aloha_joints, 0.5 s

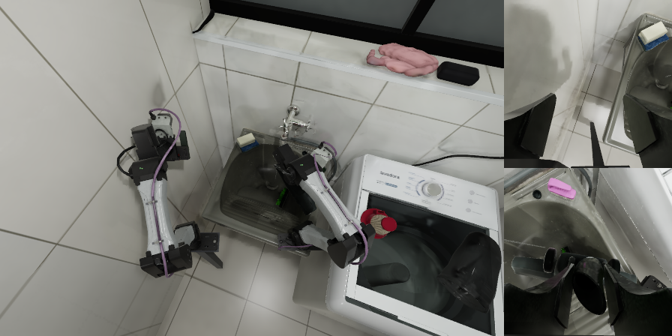R joints 29 63 67 -82 50 75, 205 -240 235, 49 -61 -63, -78 -63 1, 37. L joints 16 58 75 -50 14 9, 278 270 318, 85 -2 -53, -1 -100 1, 87. Camera -192 -15 985, 50 0 -87, 0 -100 0
[0.272, 1.011, 1.304, -0.874, 0.246, 0.150, 1.00, 0.505, 1.106, 1.174, -1.439, 0.876, 1.302, 0.43]

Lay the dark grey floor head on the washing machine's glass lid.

[0.272, 1.011, 1.304, -0.874, 0.246, 0.150, 1.00, 0.218, 0.943, 1.241, -1.518, 0.907, 1.258, 0.00]
